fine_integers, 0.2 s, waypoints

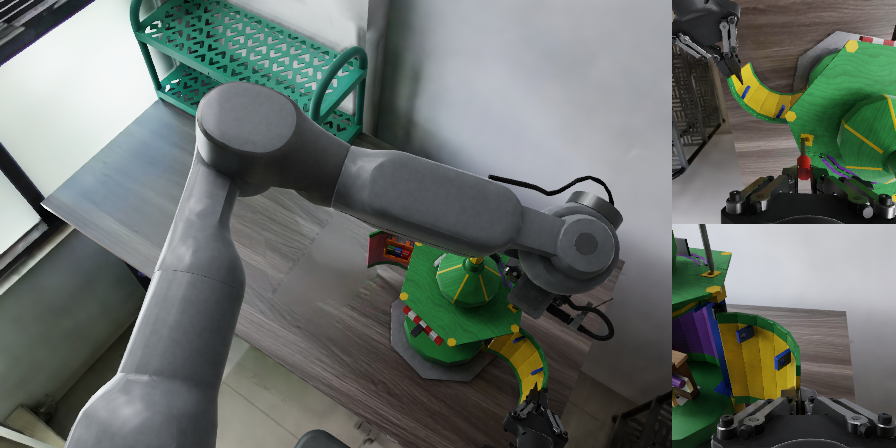R 449 -104 139, 85 14 -50, 17 -99 0, 4. L 510 -10 303, 28 -4 -96, 10 99 -1, 14. Camera 62 53 1073, 43 28 -86, 54 -84 0
44948,-10353,13945,-26433,-2218,-15211,394,51000,-995,30260,1443,28529,-339,1353

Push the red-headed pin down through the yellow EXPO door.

44975,-10360,13971,-26426,-2229,-15187,0,51334,-733,30375,1404,28458,-219,0
